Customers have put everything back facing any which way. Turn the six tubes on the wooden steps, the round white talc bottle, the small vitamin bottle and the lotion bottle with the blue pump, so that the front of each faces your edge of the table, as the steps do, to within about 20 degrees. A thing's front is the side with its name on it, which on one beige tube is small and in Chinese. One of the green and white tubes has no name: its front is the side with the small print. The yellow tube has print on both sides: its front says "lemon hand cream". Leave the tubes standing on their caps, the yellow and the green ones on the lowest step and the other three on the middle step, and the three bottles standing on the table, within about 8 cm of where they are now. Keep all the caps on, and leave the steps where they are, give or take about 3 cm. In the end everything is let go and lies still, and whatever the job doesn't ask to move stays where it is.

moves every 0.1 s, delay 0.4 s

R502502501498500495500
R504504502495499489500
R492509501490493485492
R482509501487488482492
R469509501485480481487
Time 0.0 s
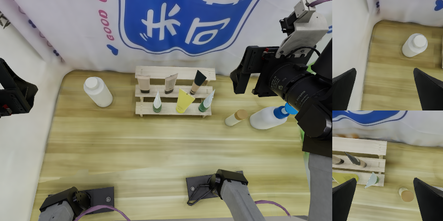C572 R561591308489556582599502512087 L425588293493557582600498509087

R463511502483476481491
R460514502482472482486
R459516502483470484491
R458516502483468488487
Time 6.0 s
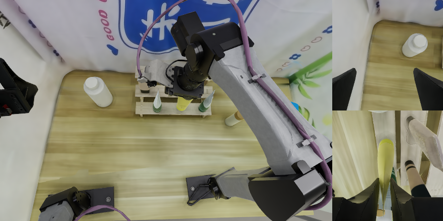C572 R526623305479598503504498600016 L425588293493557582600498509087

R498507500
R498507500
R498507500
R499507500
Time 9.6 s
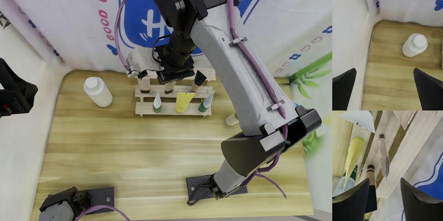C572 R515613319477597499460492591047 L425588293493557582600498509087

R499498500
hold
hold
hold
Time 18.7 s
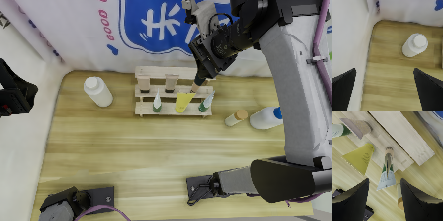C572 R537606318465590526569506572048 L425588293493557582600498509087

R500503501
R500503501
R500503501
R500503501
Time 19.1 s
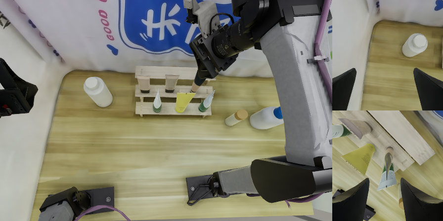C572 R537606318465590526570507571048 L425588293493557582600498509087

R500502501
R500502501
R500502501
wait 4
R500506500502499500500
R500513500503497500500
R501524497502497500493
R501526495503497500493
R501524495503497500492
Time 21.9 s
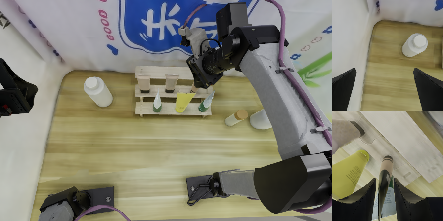C572 R537626319464590525569508572027 L425588293493557582600498509087

R500501500500500500474
R500500500500500500485
R500500500500500500485
R500501500500500500485
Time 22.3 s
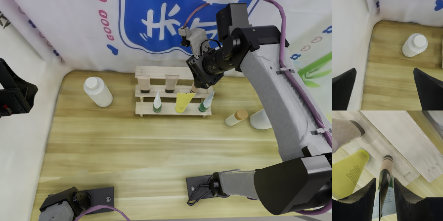C572 R537626319464590525569507572022 L425588293493557582600498509087

R500493502500502500490
R500485504501504500490
R500480504502511500490
R500476506504518500490
R504483502504531499490
R507490499504541499490
R509496496505553501490
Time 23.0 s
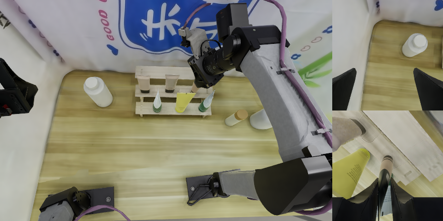C572 R537625318464590524569508572017 L425588293493557582600498509087

R511500495505561504490
R509497498508567507490
R508494499510570510490
R505493505509572512490
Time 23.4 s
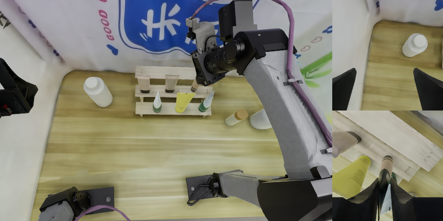C572 R537621319472588538585505552017 L425588293493557582600498509087

R504492510508573514490
R504495512506573515490
R503494515505573515490
R501493519504570512490
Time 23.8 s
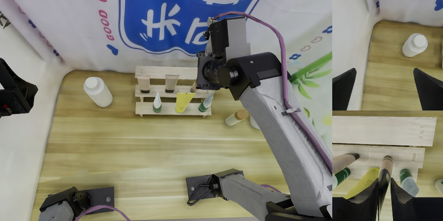C572 R537622316492584554599511497017 L425588293493557582600498509087

R500492520503568510490
R501493521501561505490
R502494521500554501490
R504495521500544499490
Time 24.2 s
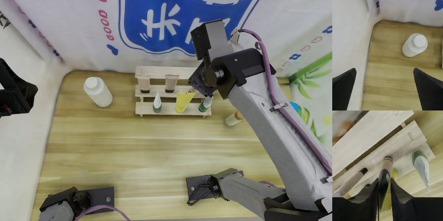C572 R536623314517587547575519437017 L425588293493557582600498509087

R507496519500535497490
R507499517502525497490
R506503515502517497490
R506508509501510497490
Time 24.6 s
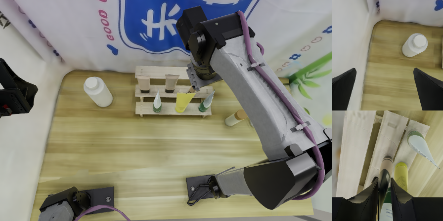C572 R535623315534592521528511405017 L425588293493557582600498509087

R505512506500507496490
R505509504500504496490
R505507502500502496490
R505505503500502497490
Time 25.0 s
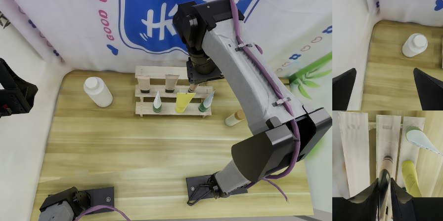C572 R535623318538592510506509401017 L425588293493557582600498509087

R505504503500502497490
R505503503500502497490
R505503503500502496490
R505503503500502496490
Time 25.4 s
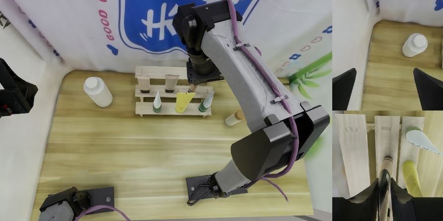C572 R535625318539592509504508400017 L425588293493557582600498509087

R505503503500502496490
R505503504501501497490
R504502503
R504500501
R502500500
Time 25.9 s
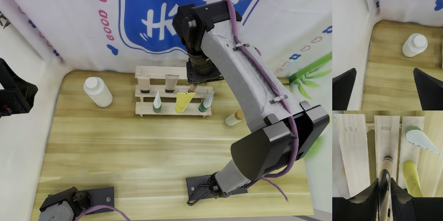C572 R535625318539592509503508400017 L425588293493557582600498509087

R501501500
hold
hold
hold
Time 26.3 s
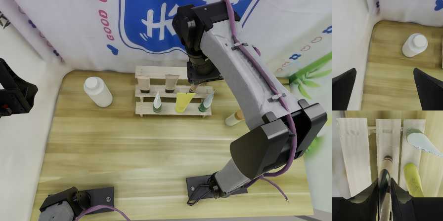C572 R536625318541591509503509400017 L425588293493557582600498509087

hold
hold
R500500500499500500520
R500500500499500500520
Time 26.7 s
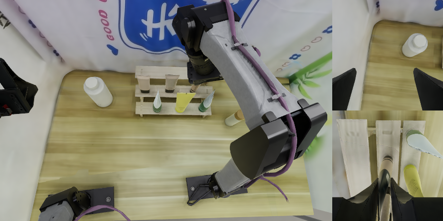C572 R537626318541591509503509400017 L425588293493557582600498509087

R500500500500500500517
hold
hold
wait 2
R501481501505498501500
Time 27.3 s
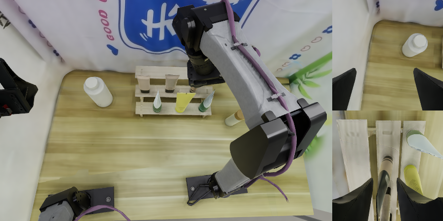C572 R537626319541591509503509400036 L425588293493557582600498509087

R502463502510496501500
R499448500513489502508
R497438495515483502508
R502436491514474501509
R507441489511467498505
R511460483504458493500
R513478479499452489500
R517494475495450484500
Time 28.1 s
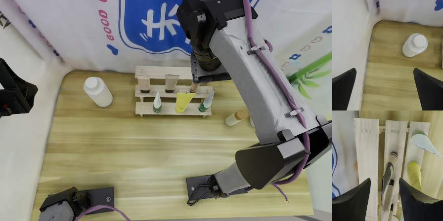C572 R537615319539590521510519402044 L425588293493557582600498509087

R517503475495448480500
R515512476497449479500
R515519476498451479500
R513524477499459481500
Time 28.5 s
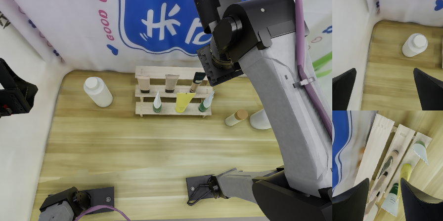C572 R540604315531585541545525414048 L425588293493557582600498509087

R510528480500465483500
R505527485499475488500
R501524489497483492500
R498513494498489496500
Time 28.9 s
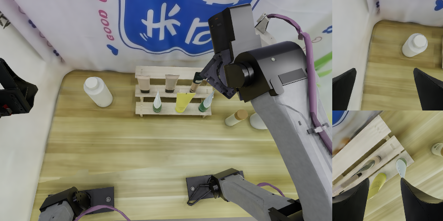C572 R546609310526579556582513444048 L425588293493557582600498509087

R497505496499493499500
R496498497501495501500
R496497498501495502500
R496497498501496502500
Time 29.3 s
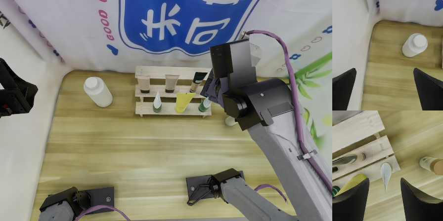C572 R549618307523576560593501463048 L425588293493557582600498509087

R495497497501496502500
R496498498501497502500
R497499499
hold
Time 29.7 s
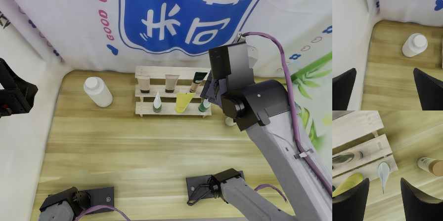C572 R549619306523576560594499465048 L425588293493557582600498509087

hold
hold
hold
hold
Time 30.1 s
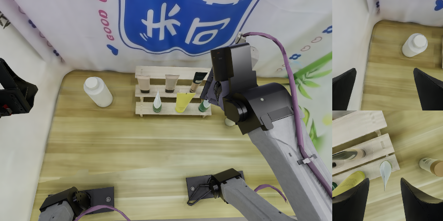C572 R548618306520576562595501468048 L425588293493557582600498509087

R502504500501502500500
R503508499503504501500
R500517498502503500493
R498522498501503500493
R498524499500503499492
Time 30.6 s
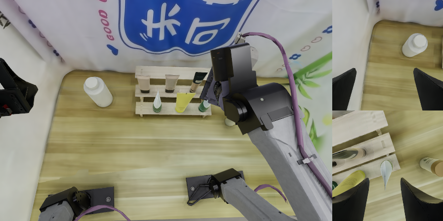C572 R548619306519576562595502468048 L425588293493557582600498509087

R499524499
R502520500499503499500
R505517500498503499500
R504510501499503499494
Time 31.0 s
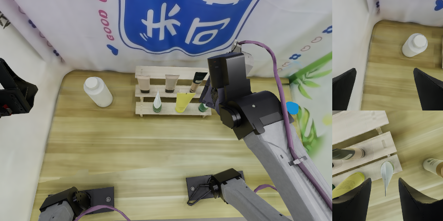C572 R548625306519576563595503468041 L425588293493557582600498509087

R503507501499502499494
R503505501499502499500
R503504501499502499500
R503503500498502499500
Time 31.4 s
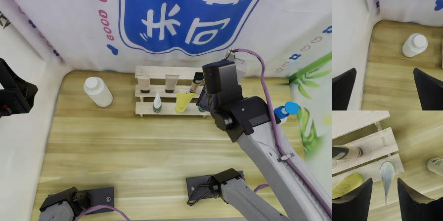C572 R547631305519576562595503468037 L425588293493557582600498509087

R503503500498502499500
R502502501499502499494
R502501500500502499494
hold
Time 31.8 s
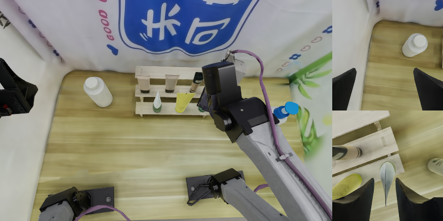C572 R547631306519576562595503468032 L425588293493557582600498509087

hold
hold
hold
R500500500500500500474
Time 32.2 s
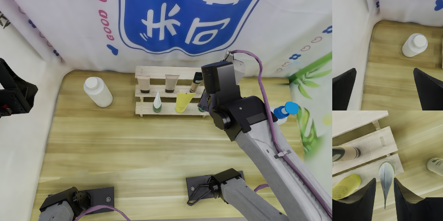C572 R548632306520576561594502467027 L425588293493557582600498509087

R500500500499500500474
R500500500499500500483
R499500500499500500483
R499500500499499500483
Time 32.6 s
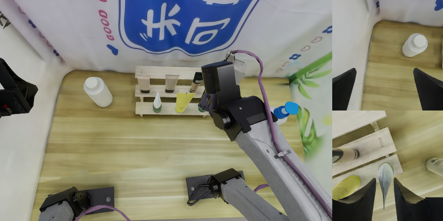C572 R548632306521576561594502466023 L425588293493557582600498509087

R497492502500496500490
R494483503500493500490
R490480503500482500490
R485477506502472501490
R481484503503456502490
R478489500504444502490
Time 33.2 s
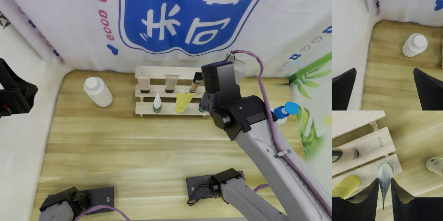C572 R548632305522577560594501466019 L425588293493557582600498509087

R481489500508435500490
R484492498510429497490
R488488505514426495490
R490483511517424495490
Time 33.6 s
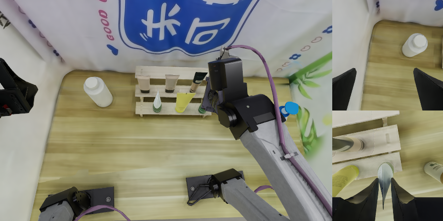C572 R547630305507579561599500489019 L425588293493557582600498509087

R491485513516424494490
R493482519519425494490
R492482518518430499490
R493484517515436502490
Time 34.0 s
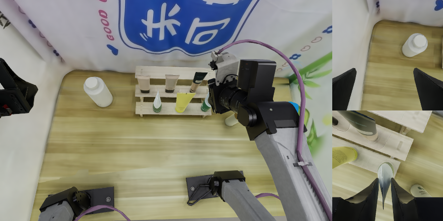C572 R549630305474578557589497545019 L425588293493557582600498509087

R492486517512448505490
R491487517511458507490
R492489514510471507490
R493493513509481506490
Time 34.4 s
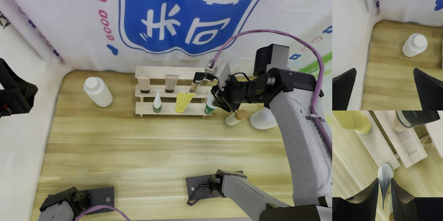C572 R551631305447581524543501590019 L425588293493557582600498509087

R493499509508489506490
R492504505506494506490
R490501503505496505490
R487500500504497505490
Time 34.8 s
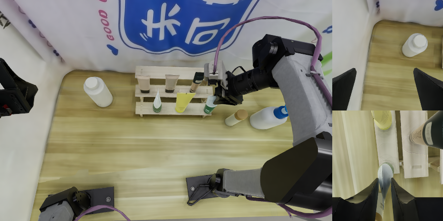C572 R550631306440580500506505600019 L425588293493557582600498509087

R488500501504497505490
R489500501504498505490
R489500501503498505490
R489500501503498505490
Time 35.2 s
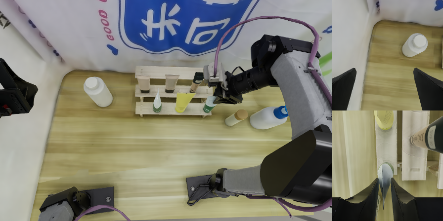C572 R550632306439580498500503600019 L425588293493557582600498509087

R489500501503498505490
R489500501503497505490
R490500501503498505490
R492500500502498504490
R495499499501498503490
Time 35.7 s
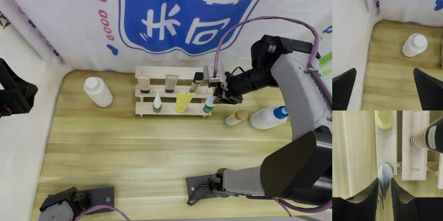C572 R550632306439580498500502600018 L425588293493557582600498509087

R497499499
hold
hold
hold
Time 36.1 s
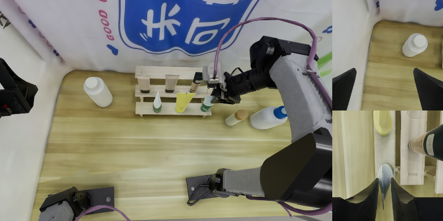C572 R548632307437577499499500600018 L425588293493557582600498509087

hold
hold
R501500500499501500518
R501500500499501500518
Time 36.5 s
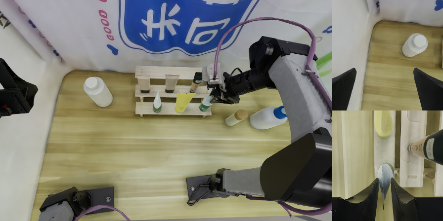C572 R547632307436577499497499600018 L425588293493557582600498509087

R501500500499501500516
hold
hold
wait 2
R502489503502500499500
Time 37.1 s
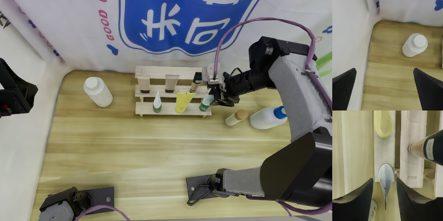C572 R547632307435576499497499600036 L425588293493557582600498509087

R503478506503500498500
R508470508505499495509
R513468507506497493509
R527476498506498488515
R540483493508498484511
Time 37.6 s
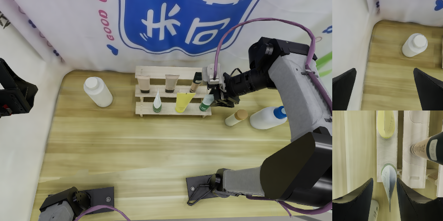C572 R547631306435576498497501600036 L425588293493557582600498509087

R554503485506500481515
R561515481505500479509
R560524477502502481513
R557526478500503482509
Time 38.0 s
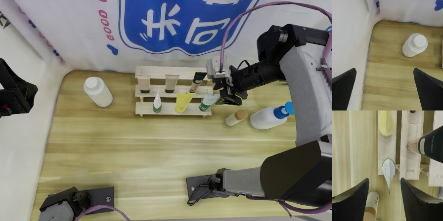C572 R550623305438579498496500600051 L425588293493557582600498509087

R545522483500503487508
R534517487499502490500
R520509492500500493500
R512504495500499494500
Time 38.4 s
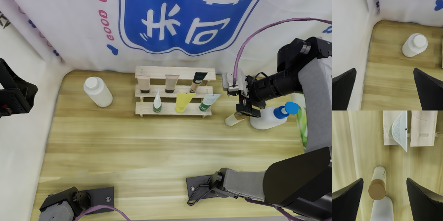C572 R567628300450587501502499600068 L425588293493557582600498509087

R508502497500499495500
R507501497501499496500
R507501497501499496500
R506501497501499496500
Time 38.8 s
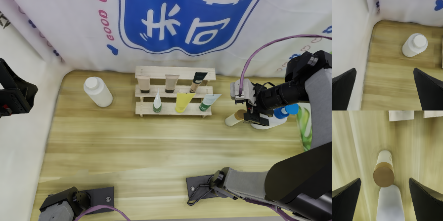C572 R576634297456590502506501600073 L425588293493557582600498509087

R505499498501499497500
R504498499
R502498500
R501498500
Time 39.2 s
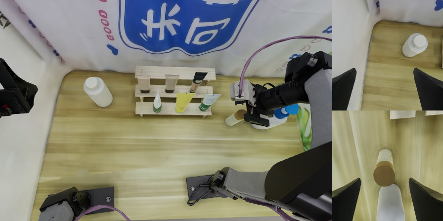C572 R576634296457590501505501600073 L425588293493557582600498509087

hold
hold
hold
hold
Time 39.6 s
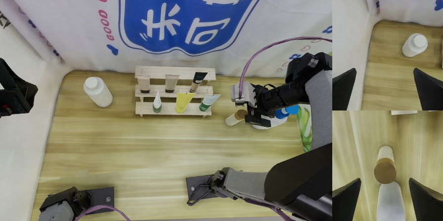C572 R578634296459591502504500600073 L425588293493557582600498509087

R500508500
R500515500
R499526499498500501494
R499532498497500501494
R498533498497500502492
